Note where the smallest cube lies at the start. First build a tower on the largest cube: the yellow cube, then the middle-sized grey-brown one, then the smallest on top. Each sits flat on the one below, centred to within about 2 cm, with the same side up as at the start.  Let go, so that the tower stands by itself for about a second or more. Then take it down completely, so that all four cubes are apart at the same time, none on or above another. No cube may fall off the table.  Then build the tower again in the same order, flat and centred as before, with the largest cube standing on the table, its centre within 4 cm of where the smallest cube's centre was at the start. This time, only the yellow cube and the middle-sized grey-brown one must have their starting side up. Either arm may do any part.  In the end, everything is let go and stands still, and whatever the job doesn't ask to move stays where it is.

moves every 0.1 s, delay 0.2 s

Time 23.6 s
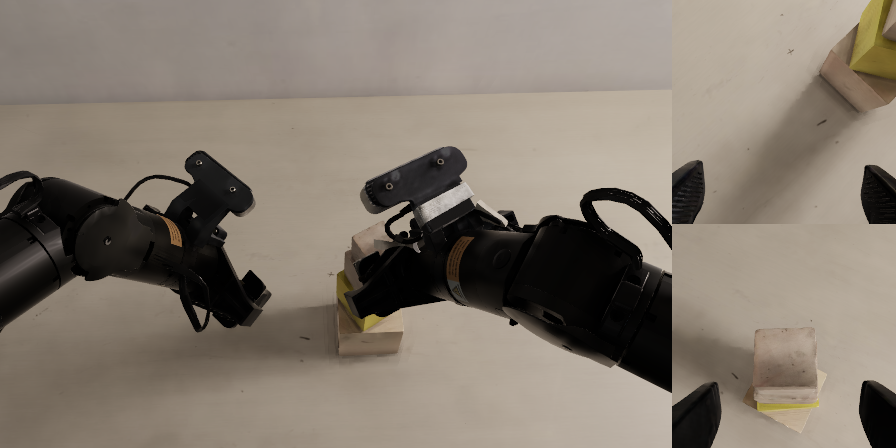C556 R515601317467578552585501552077 L479626321533589530573495432085

R500496500
R500496499
R500497499
R500497499
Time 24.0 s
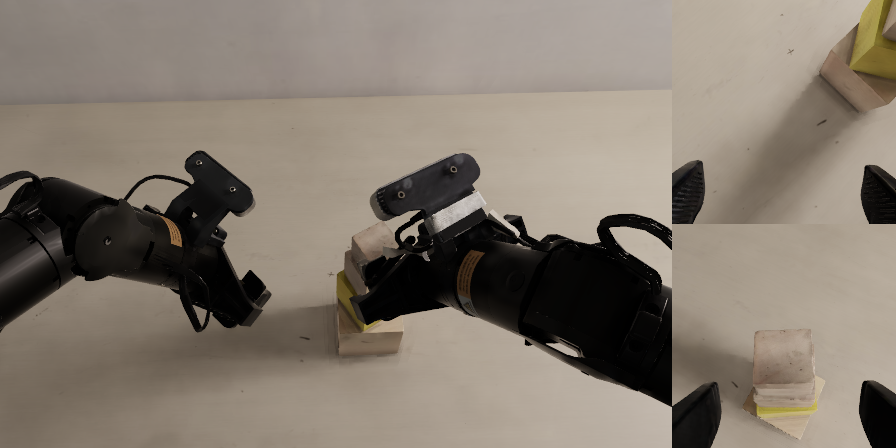C556 R516601317466577554585500553077 L479626321533589530573495432085

hold
hold
hold
hold
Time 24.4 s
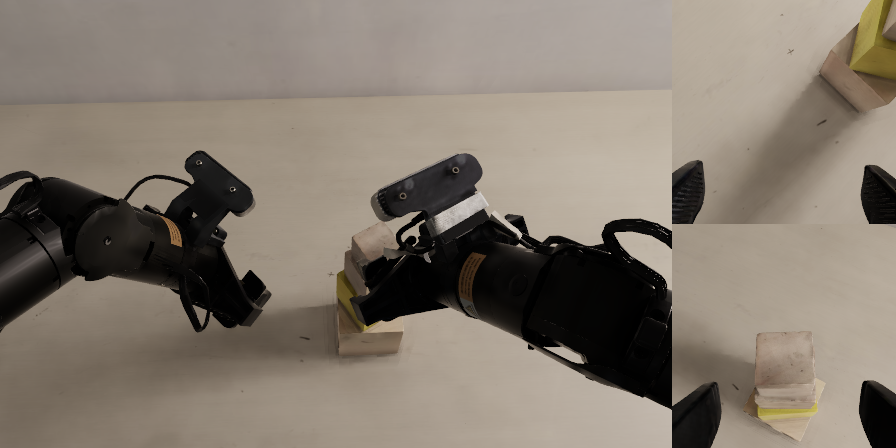C556 R515600316465576555585500553077 L479626321533589530573495432085

hold
R496510507
R491519513500499500500
R487528519
R487533522
R489529520
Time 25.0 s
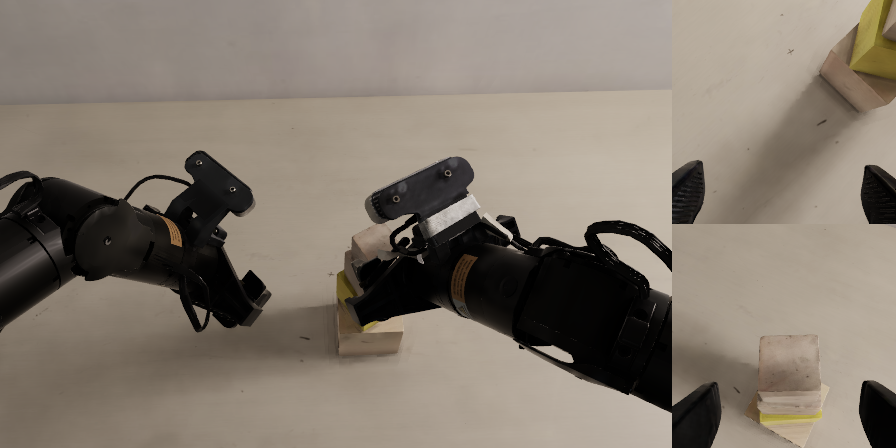C556 R514603318464576555584500554077 L479626321533589530573495432085

R492523517
R495514511
R498508507
R500504504
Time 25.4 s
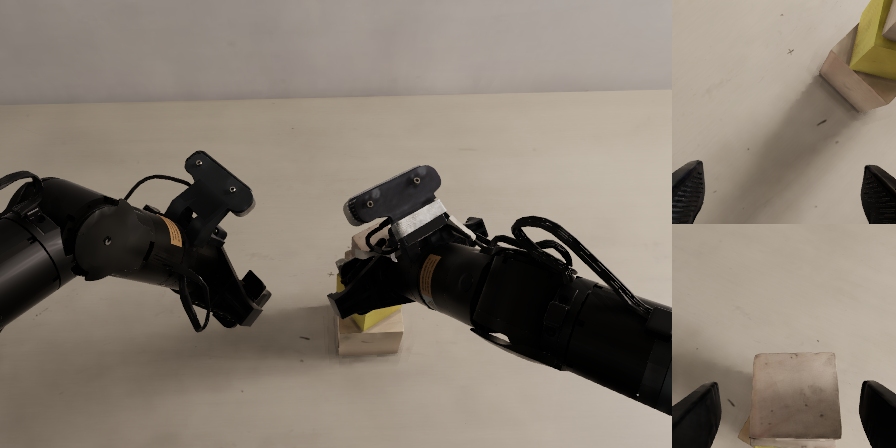C556 R510612323464576555584500554077 L479626321533589530573495432085

R501503504
R502504503
R501503502
hold
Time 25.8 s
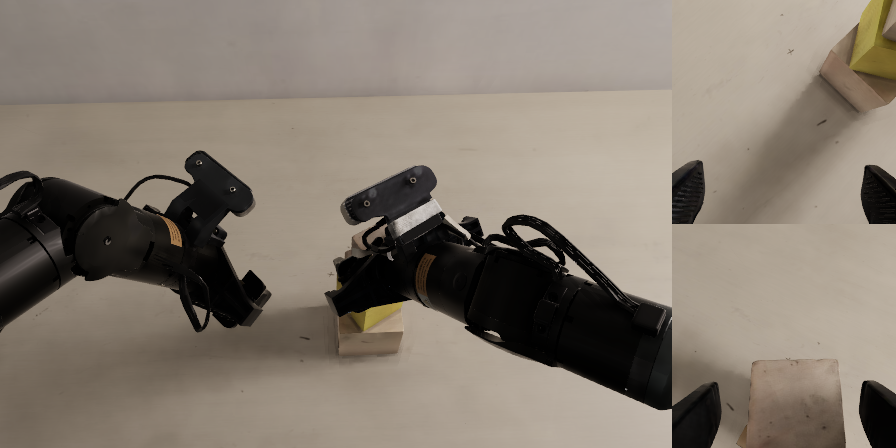C556 R510612324464576555584500554077 L479626321533589530573495432085

hold
hold
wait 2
R500500500500500500460
R500500500500500500460
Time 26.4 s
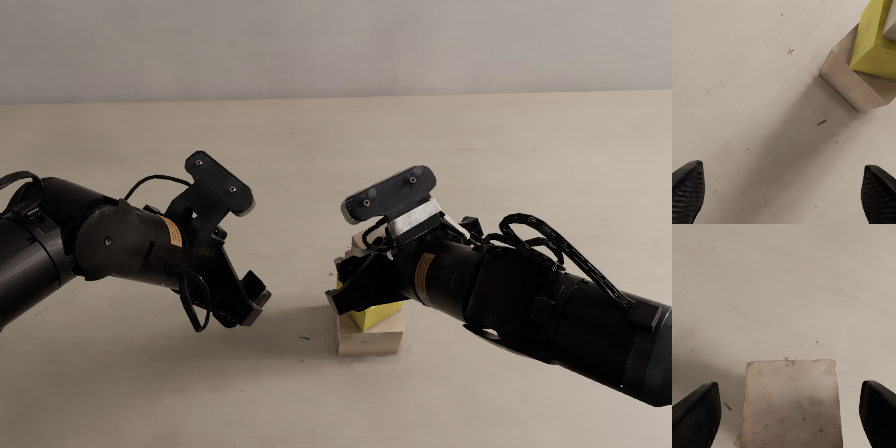C556 R510613324465576555584500554077 L479626321533589530573495432085

R500501500500500500460
R500501500500500500460
R503486504500501500461
R505471507501503500461
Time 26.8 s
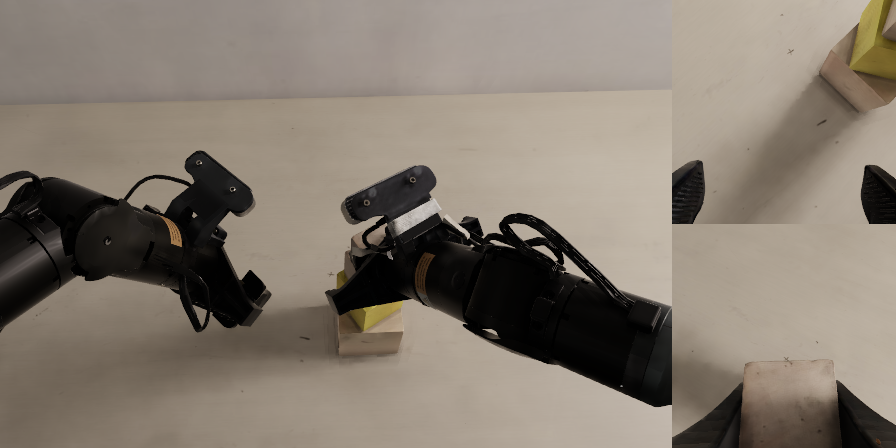C556 R510613324465576555584500554040 L479626321533589530573495432085

R525475523502507499461
R543485535503511498490
R560506540503512497490 L506498500500503500500
R564521537502511497490 L513496500500505499500
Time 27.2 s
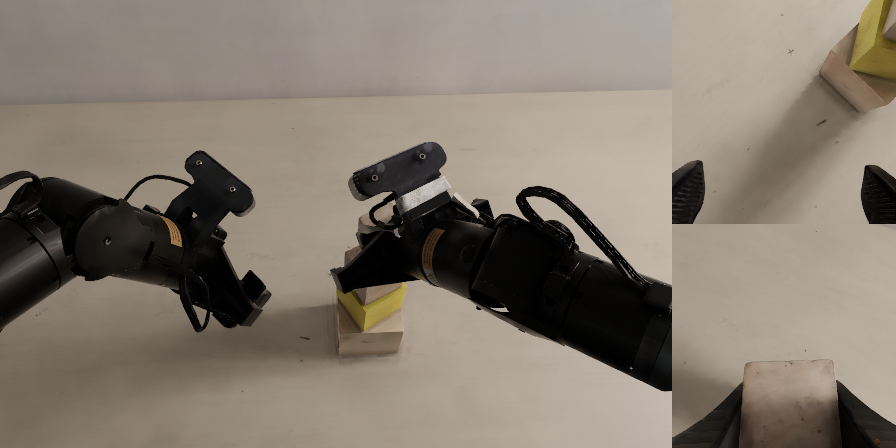C556 R514608329468576557587499549040 L479626321533589530573495432085

R565533529501509497490 L522493501501508499500
R564539523501509498490 L530491501501510499500
R563544515501508499490 L538490500500511500500
R563547509500508500490 L542489499500512500500
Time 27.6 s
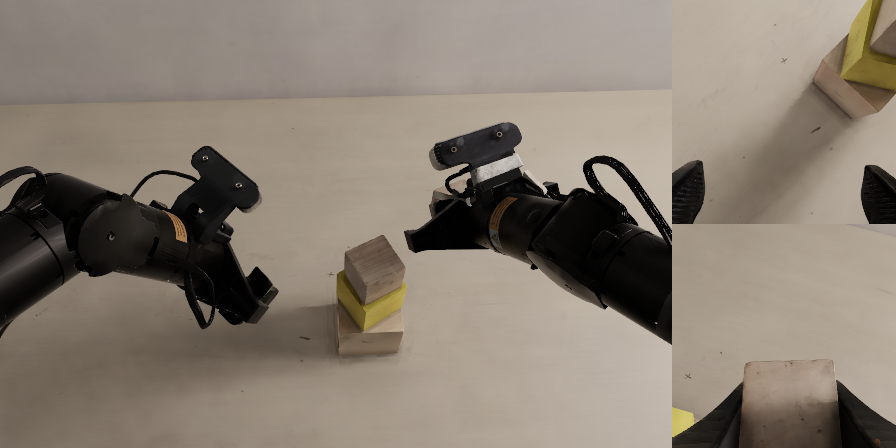C556 R539618342482576562594494535040 L484624321537588530570495429085

R563549501500507499490 L545489498499512500500
R561550495501508500490 L545489498500513500500
R555552487501509502490 L542491497499512500500
R549552481502510503490 L538492497499512500500
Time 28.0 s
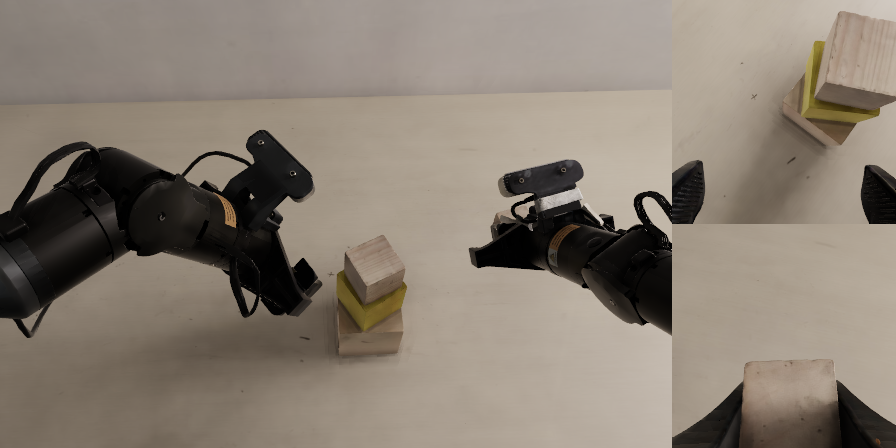C556 R561635343489578562597494525040 L497620322541587526561495421085

R533548480502508504490 L532494497499511501500
R521543481502506505490 L528495496500510501500
R509533490503503504490 L518498496500507501500
R503525497503502502490 L510501496499504501500
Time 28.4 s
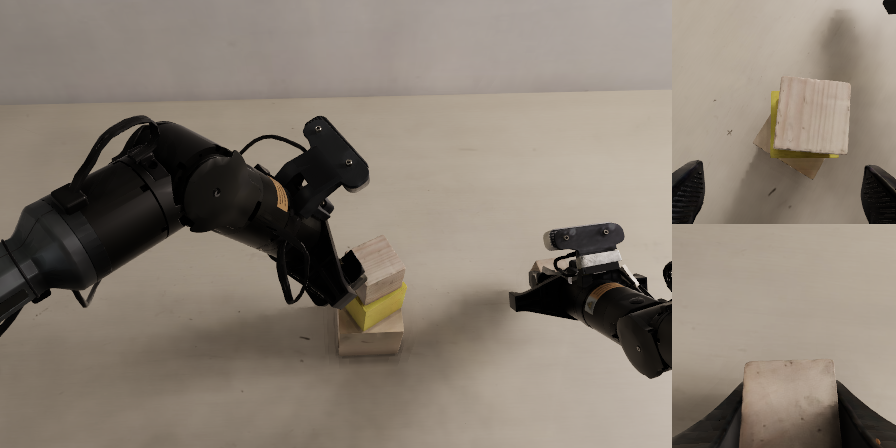C556 R574653336491578562599499516040 L508617322545586522552495415085

R501513501503501500490 L504502497499503501500
R502504502 L503502497499502502500
L503502498499502502500
L503503498
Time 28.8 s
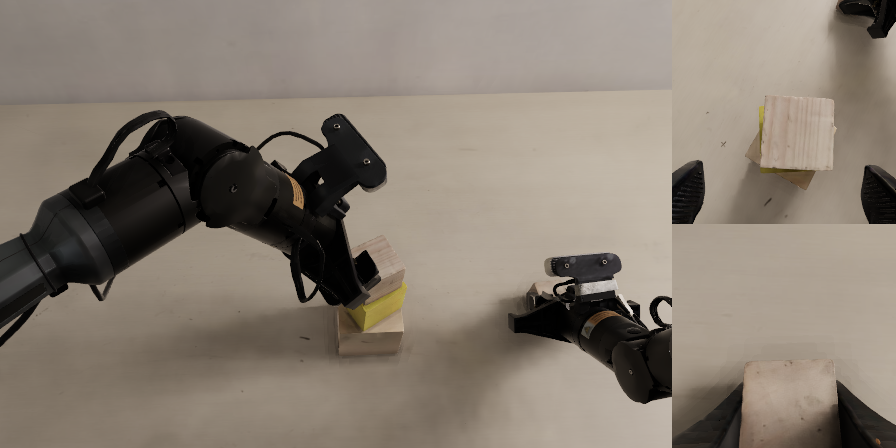C556 R574660334490577563599501515040 L510616321546586522550495414085

L502503498
L501502499
hold
hold
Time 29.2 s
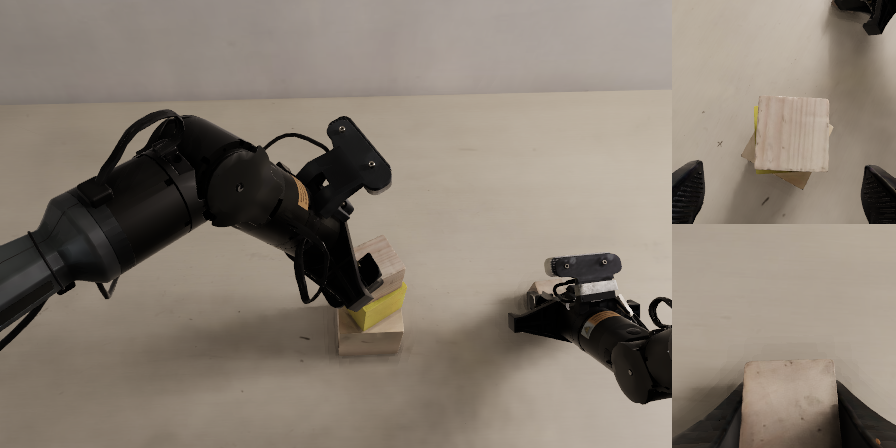C556 R575660335490576564599501514040 L511617320545587520549494413085

hold
hold
hold
R499500500500500501539 L505506501
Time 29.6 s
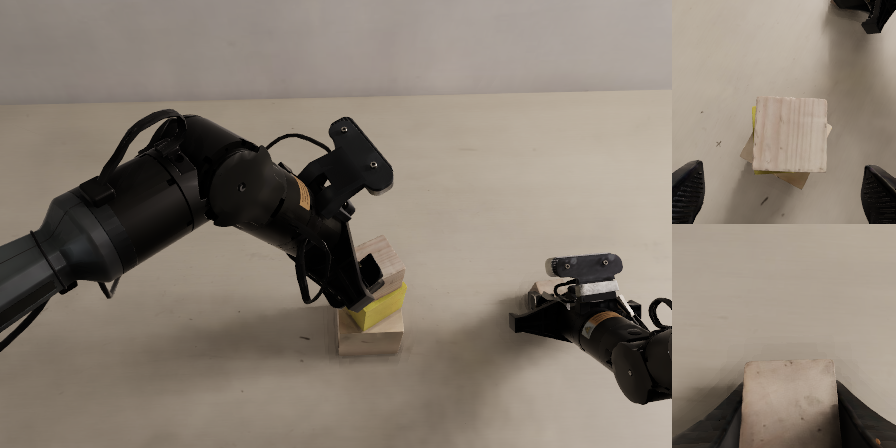C556 R575660335491576564599500514040 L511617320545587520549494413085

R500499499500500501539 L510513502500501500500
R500490492500500500533 L514521504
R501482485500500500514 L517526507
R502473477 L515527507
R503470472 L513527506
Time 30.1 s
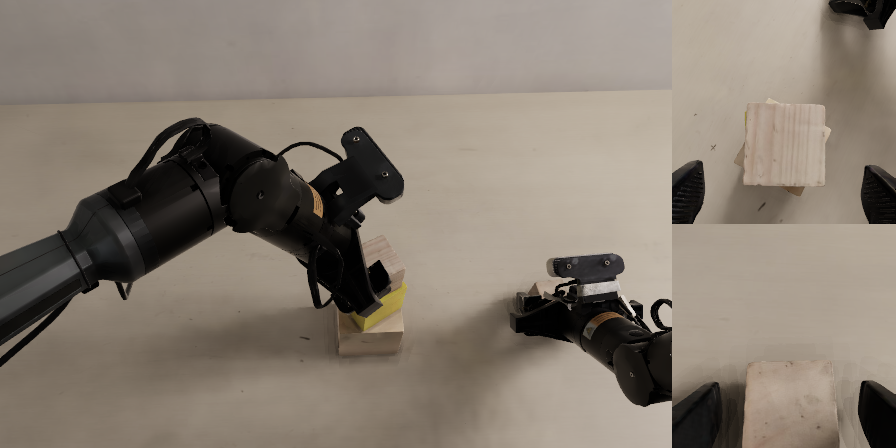C556 R575657333491575565599500514077 L514622321544588519548495412085

R503476476 L509522504
R503484481497500500500 L508518503
R503493488497500500500 L505511502
R503497493 L503506501
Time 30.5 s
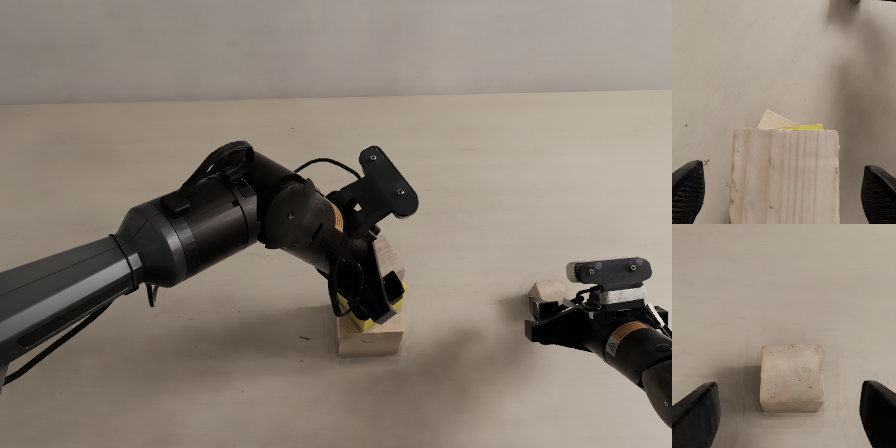C556 R575647326490575566599501515077 L517630323544588519548496412085

R502500496 L502503500
R503500498 L501502499
R503500498 L501502499
R503500498 L501502499
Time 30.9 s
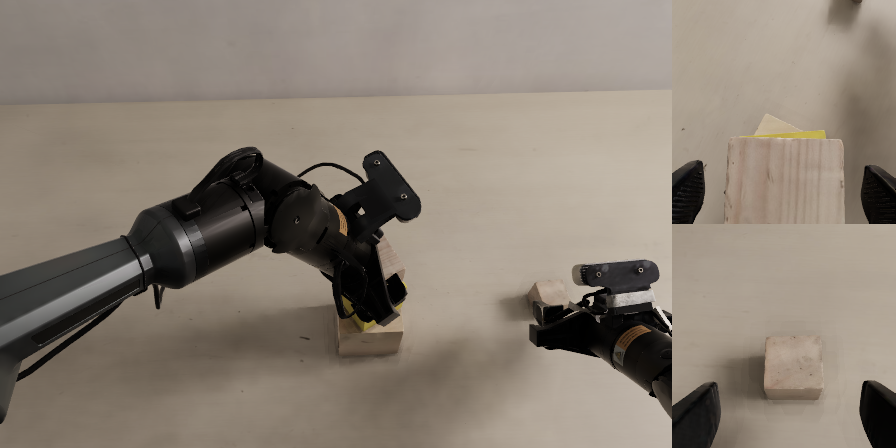C556 R575647325489575565599502515077 L518631323544588519548495412085

R502500499
hold
hold
hold
